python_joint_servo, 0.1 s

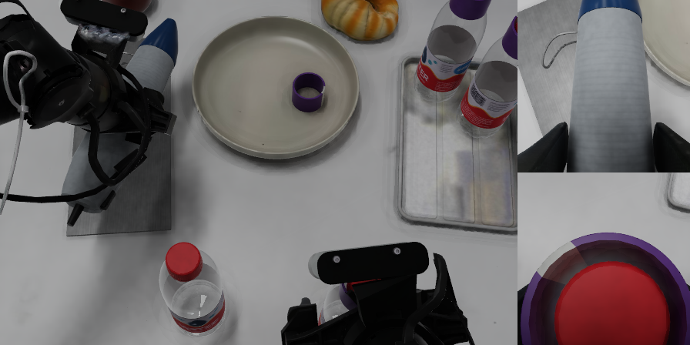R joints 69 79 -34 -51 37 90, 198 -98 113, 55 15 -82, 27 -96 0, 84. L joints -28 98 -62 17 34 -28, 370 165 109, 42 -4 -91, -16 -99 -4, 54. Camera 30 -34 688, 45 7 -89, 16 -99 0
right.servo_j([1.196, 1.377, -0.594, -0.898, 0.654, 1.569])
right.gripper.move(0.084)
left.servo_j([-0.486, 1.706, -1.077, 0.301, 0.597, -0.485])
left.gripper.move(0.054)

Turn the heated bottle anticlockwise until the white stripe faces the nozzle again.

right.servo_j([1.232, 1.411, -0.622, -0.906, 0.729, 1.686])
right.gripper.move(0.085)
left.servo_j([-0.493, 1.558, -1.005, 0.060, 0.564, 0.088])
left.gripper.move(0.030)
